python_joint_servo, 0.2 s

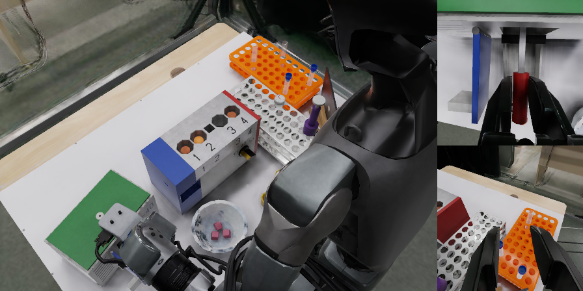R joints 17 -57 -29 -20 52 19 40, 259 -250 243, 79 49 -38, 52 -86 -2, 30. L joints 0 48 24 -10 -84 77 38, 182 304 72, 29 9 -95, 26 -97 -1, 15. Camera -75 345 773, 41 -36 -84, -66 -75 0
right.servo_j([0.298, -0.996, -0.513, -0.342, 0.916, 0.332, 0.693])
right.gripper.move(0.030)
left.servo_j([-0.004, 0.844, 0.417, -0.166, -1.473, 1.352, 0.668])
left.gripper.move(0.015)

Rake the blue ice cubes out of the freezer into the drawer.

left.servo_j([0.123, 0.860, 0.427, -0.272, -1.555, 1.276, 0.705])
left.gripper.move(0.000)
